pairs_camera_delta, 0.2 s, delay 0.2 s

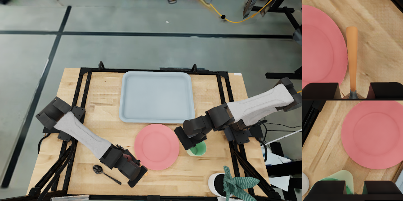R 202 190 777, -30 62 73, -45 -76 46, 3. L -114 284 817, 28 40 87, -66 74 -13, 10. Camera 927, 2 -43 -90

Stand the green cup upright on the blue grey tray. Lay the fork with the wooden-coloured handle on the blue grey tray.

R: position x=+0 y=-3 z=-8 rotation rx=+0.0 ry=-0.2 rz=+0.1 grip=-3 | L: position x=+0 y=-5 z=-13 rotation rx=-0.7 ry=+0.5 rz=-0.2 grip=-10
